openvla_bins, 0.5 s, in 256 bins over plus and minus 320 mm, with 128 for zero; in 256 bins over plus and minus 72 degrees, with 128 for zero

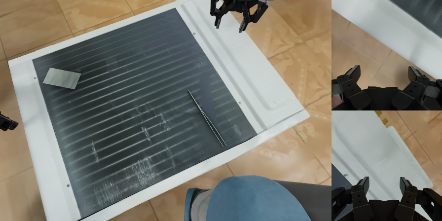R 177 -236 610, 0 38 93, 97 21 -8, 55. L -410 14 549, 1 34 94, 85 49 -19, 85. Camera 834, 0 -38 -93

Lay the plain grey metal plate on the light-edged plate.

50 129 124 128 102 65 166 128 128 128 128 128 128 255
